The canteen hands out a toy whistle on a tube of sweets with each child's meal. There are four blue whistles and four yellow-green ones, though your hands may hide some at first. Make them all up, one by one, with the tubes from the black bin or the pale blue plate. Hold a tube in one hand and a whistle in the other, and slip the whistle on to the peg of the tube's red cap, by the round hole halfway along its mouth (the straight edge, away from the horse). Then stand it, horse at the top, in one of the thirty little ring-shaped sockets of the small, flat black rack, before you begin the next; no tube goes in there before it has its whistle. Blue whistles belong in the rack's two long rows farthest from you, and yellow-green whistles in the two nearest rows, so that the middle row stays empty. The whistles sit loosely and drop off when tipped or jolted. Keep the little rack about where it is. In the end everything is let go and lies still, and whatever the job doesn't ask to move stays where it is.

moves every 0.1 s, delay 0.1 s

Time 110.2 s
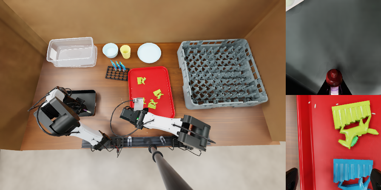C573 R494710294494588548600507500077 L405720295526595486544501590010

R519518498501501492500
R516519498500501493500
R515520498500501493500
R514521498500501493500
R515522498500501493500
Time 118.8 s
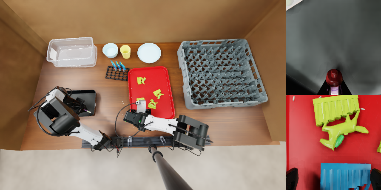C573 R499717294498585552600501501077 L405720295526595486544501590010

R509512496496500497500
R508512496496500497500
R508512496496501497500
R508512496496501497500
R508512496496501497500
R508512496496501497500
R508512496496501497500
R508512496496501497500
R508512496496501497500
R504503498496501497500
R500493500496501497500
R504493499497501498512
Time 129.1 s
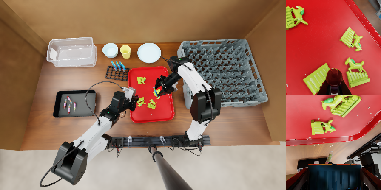C573 R523688315441573467528480406053 L494696310561559552578464449010

R503483522496513507490 L524488512517509503500
R502482522494514507490 L529483516521511502500
R503483523491516508490 L534484516522514502500
R503484523491517508490 L533483516522515502500
R501485519495513506490 L525477515519512501500
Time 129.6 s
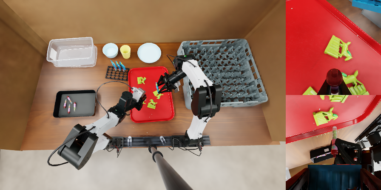C573 R525686319429561467514466407053 L506698312569552550568475431010

R499485517495512506490 L525473516520513500500
R499486515494512506490 L526470517521513498500
R500488515494512505490 L526472516519513498500
R499490512496510504490 L522473514516510498500
R498493510498507503490 L520472514515508498500
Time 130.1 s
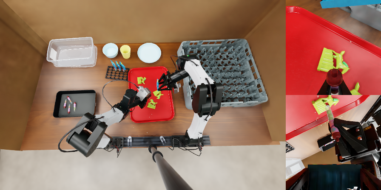C573 R525683323418550471502453412053 L515699315576546545556488418010

R497495508499506502490 L518471515513506498500
R498496507499505501490 L517472515512505497500
R498497506499505501490 L516472515512504497500
R498496506500504501490 L516474514511504497500
R498496505500504501490 L516472515512504497500
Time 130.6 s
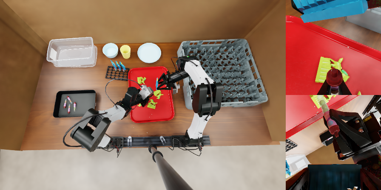C573 R524683324415545474499448415053 L519698317579544542550493414010

R499495506501503500490 L513472514511503497500
R500495505502502499490 L511473512510501497500
R500495505503501499490 L509473510509501497500
R500495505504501499490 L509474510509500497500
R500495505504501499490 L508474511509500497500
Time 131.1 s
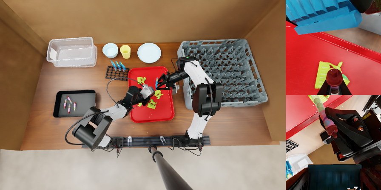C573 R523683324414544475497445416053 L520698318580543541547495412010

R501495504504500499490 L508474511508500497500
R501494502503500499490 L505477510507500497500
R501494502504500499490 L503483506505499498500
R501494502504500499490 L501488503504499499500
R501494502503500500490 L500490503503499499500
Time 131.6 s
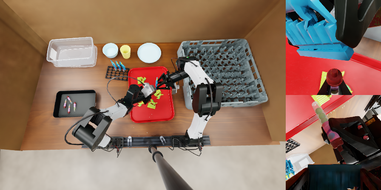C573 R523684325414544476496446416053 L522694320582539542546498411010

R501495501 L499494503
R500496501 L499497503
R500497501 L499499502
R500497501
R500498501
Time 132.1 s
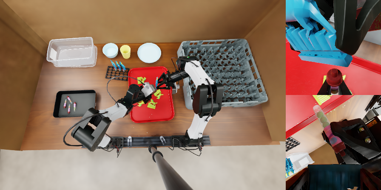C573 R523682325414545476496447415053 L523692320582538543547500412010

hold
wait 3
L500500502
L501498504
L501498505500499500500
L500500505499498500500
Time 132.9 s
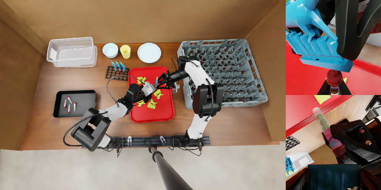C573 R523682325414545477496448415053 L523690321582537544547501412010

L499503505498497501500
L499503506498497501500
L499503507498496501500
L499502508498496500500
L499502509499496500500
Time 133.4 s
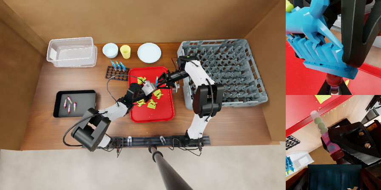C573 R523682325414545477496448415053 L523690322581537545548501412010

R501502499 L500502510498496500500
R501502499 L500503509498496500500
R501503499 L500503509498496500500
R500503499505496500490 L500503509498496499500
R500503499511493502490 L500502509498496499500
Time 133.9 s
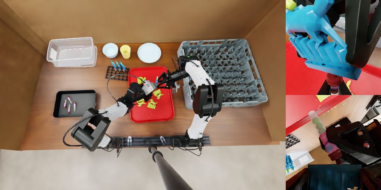C573 R523681326413544477496449414053 L523689323581537546549502413010

R501503499515491503490 L501502508498497499500
R500504499518490503490 L501502507498497500500
R500504499519489504490 L501501506
R501504499519489504490 L501501506
R500504499520489504490 L502500505499499499500
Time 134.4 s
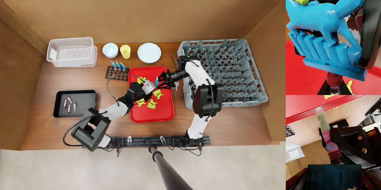C573 R523681326413544477506463407053 L523690324580538547550501414010

R500505499520489504490 L502500504
R500505499520489504490 L502500503
R501505499520489504490 L502499503
R501505499515491503490 L502500503
R500505499509494501490 L502500502
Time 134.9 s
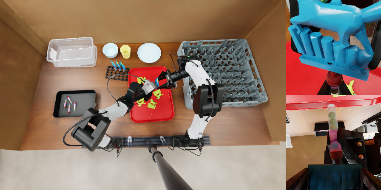C573 R523681326413544477519487403053 L523690324579538548551502414010

R500505499505497500490 L502500502
R501505500502498499490 L502500502
R500505499 L502500502
R500505500 L502500501
R500505500
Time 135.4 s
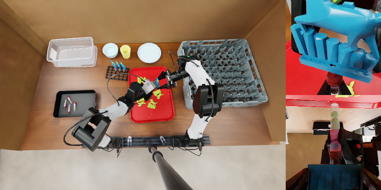C573 R523681326413544477523495403053 L523690325579538548552501414010

R501505500
R501504500
R500504500 L499503498
R500503500 L500503498
R500503500 L500503498
R500503500 L500503498
R500503500 L499503498
R500503500 L499502499
R500503500 L499502499
R500502500 L499502499
R500502500 L500502498
R500502500 L500502499
R500502500 L499502499
R500502500 L499502499
L500501499
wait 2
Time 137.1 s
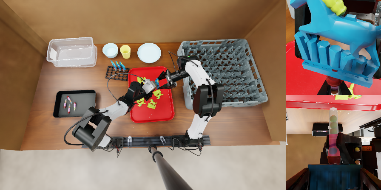C573 R524682326414545477524496403053 L523689325579538548552501414010

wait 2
R500501500500500500515
R500501500500500500515
R500500500500500500511
R499495500
R498494500
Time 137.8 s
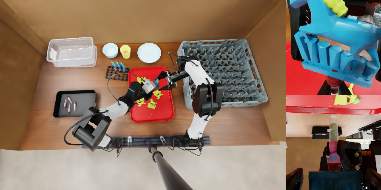C573 R524684326415547476525495403067 L523689325579538548552500414010

R498494500
R506493502
R513492504
R522493508503499502500
R528495514508498501500
R523500512515492498521
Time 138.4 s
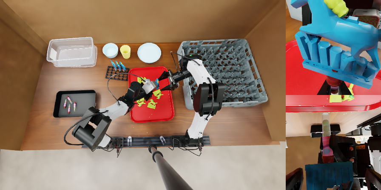C573 R528682325414545475524490403067 L523689325579538548551500414010

R517503508520487495521
R511505504523483492510
R509507502523482491500
R509509501523482490500 L495500500
R507508502524481490500 L492500500
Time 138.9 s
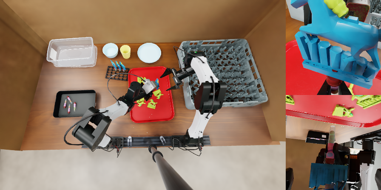C573 R534683327420554474534505406087 L523689325579538548551500414010

R504506501524481490500 L485500500
R503504500525480490500 L478499502
R502501499525480491500 L471498504500497500500
R502500496525481491500 L468497505501494500500
R502501494524481490500 L463499507501492501500
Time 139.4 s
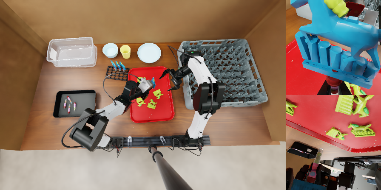C573 R535689328433569473555522419087 L518689327578538549553499415010

R502503492522481490500 L459500510500491501500
R502500493517486492500 L469500507500494501500
R502501494516486492500 L469500507500494501500
R502502495518485492500 L467501508501494501500
R501500495515487493500 L472501507501495501500
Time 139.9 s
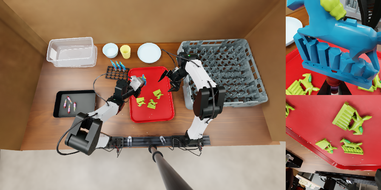C573 R535693327444580479571532437087 L504688332572538558563499422010

R500499494516486493500 L470502507500495501500
R500501496519485492500 L467502508500495500500
R500499495516488493500 L472502506501496500500
R500500494516487492500 L472502507501496501500
R501502496518486492500 L470503509501496501500
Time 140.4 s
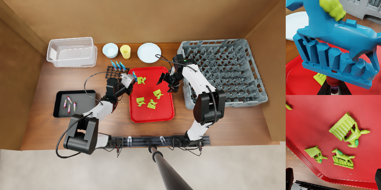C573 R534696326454587486582536455087 L491689337565538566571499430010

R501500496514488493500 L474502508501496501500
R501500495515487492500 L472504510500496501500
R500502498518486491500 L470506513499496501500
R500500496515488493500 L474506512499496501500
R500499496515487492500 L474505516500496501500
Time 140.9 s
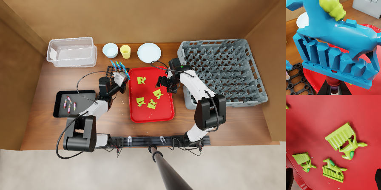C573 R533700325462593497590536475087 L478690342559538571577499436010

R501501498518486491500 L471503520501496500500
R500500498515488492500 L475502518501496501500
R501500497515487492500 L474503518502496501500
R501501499518486491500 L471503521502495501500
R502499497515488492500 L474503519502496501500
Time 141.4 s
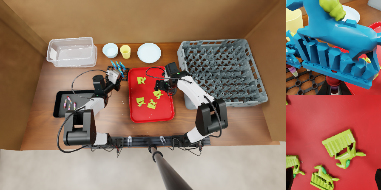C573 R532703324468595506594532492087 L469692347554539574581498442010

R501499497515488492500 L474505521502495501500
R501500500518487491500 L472506524502494501500
R501499499515489492500 L476506520501495501500
R502499498515488491500 L475509521501494501500
R502499501517487491500 L475510524502493501500
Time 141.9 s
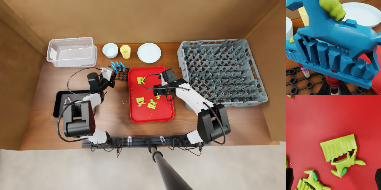C573 R531707323474594520596524513087 L457695355547539579586499449010

R502498499515488492500 L476510522501493501500
R503497499513489492500 L479513520499493500500
R503496501513491493500 L481511521500494501500
R502496501513491493500 L481512521500494500500
R502496500511492494500 L482512517500494500500
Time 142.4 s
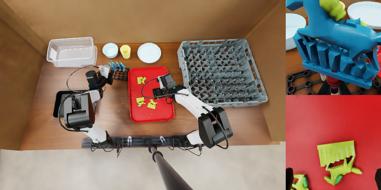C573 R530709323477592531595514528087 L451700362543538582589500454010

R502495500510493494500 L484510515500494500500
R502495501509494495500 L487509513500495500500
R501494501509494495500 L488508513500496500500
R501495502509494496500 L488508512499496500500
R501495501510494496500 L489508511499496500500
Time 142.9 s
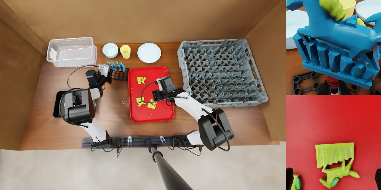C573 R530710323479591537593508535087 L449703366541538583590500456010

R501495501509494496500 L489508511500496500500
R501494500508495496500 L490508509499496500500
R501493501506496497500 L490506508499497500500
R501492501505498497500 L491503506500497500500
R500491502505498498500 L491503505499497500500
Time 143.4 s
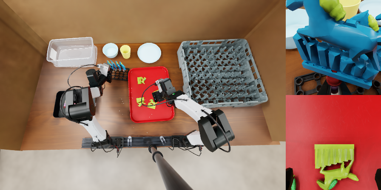C573 R530711323479589540592503540087 L448704368541538583590500456010

R500491502505499498500 L492505504499497500500
R501493501504499499500 L492505504499497500500
R501497501 L493504504
L496502503
L498500502
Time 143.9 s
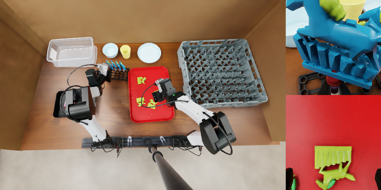C573 R531709323480588544591500541087 L447705369539538584591500458010

hold
hold
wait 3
R499492499500497502494
R498484498501495503494
R496478497504489507500 L502498497
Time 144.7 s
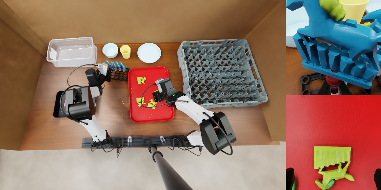C573 R531709323480587544591500542084 L446705369538538584591500459010

R493475498506485512500 L503495494
R493477496506481514500 L507492488500502500500
R492479494505479514500 L511489482500504500500
R489479492506477514500 L517485475501509500500
R487477491506477515500 L522481472502515500500
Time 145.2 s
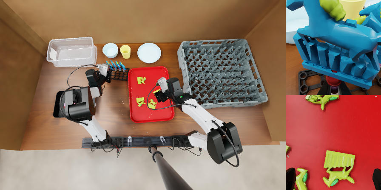C573 R529699322461579547581506558082 L447705367539540583591498459010

R486477490506477515500 L530479466503520500500
R485476490506477515500 L535479461504523501500
R488482491505482512500 L530481468505519501500
R487482491505482512500 L532482468506519501500
R487480491506481513500 L535484464504520500500
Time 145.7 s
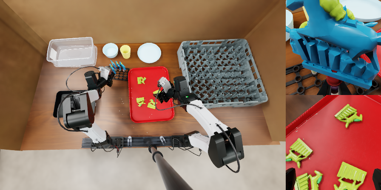C573 R525692320439568541564512576082 L454701357552540575583497444010

R490484493504485511500 L531487467504517500500
R489483494505484512500 L535484467505519500500
R488482494506482513500 L539486463504520500500
R490485496504485512500 L534487468504517500500
R488486496504484512500 L536486467506518500500
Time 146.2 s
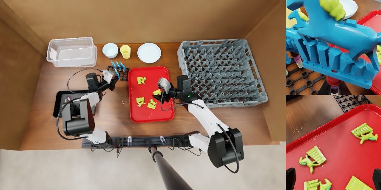C573 R521686318424557532547512588082 L463698347564540565572496431010

R487486497505483513500 L537487464505519500500
R489487499504486511500 L533490467504516499500
R488487500505484512500 L534488466505517499500
R487486501506483514500 L537489463504518499500
R489486503505486512500 L532490467504516499500
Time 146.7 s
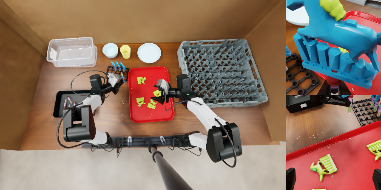C573 R517685315414546520529512595082 L473695339574540555561497421010

R488488503505486512500 L534489466504518499500
R486488504506486512500 L535491463503519499500
R488491504504488510500 L532491468504517499500
R493491503502492508500 L533489468505518498500
R496490504502495506500 L534491465504519498500
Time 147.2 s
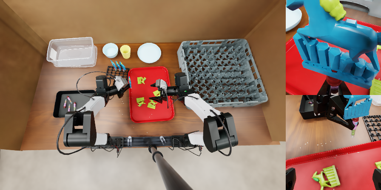C573 R513685315407536511515509599082 L483693330581540542547497412010

R497491504501497505500 L531491468504518498500
R498493505500498504500 L528489472505514497500
R498494504499498503500 L526489476505510497500
R499495504 L526489477504508497500
R499496503 L521493478501506498500
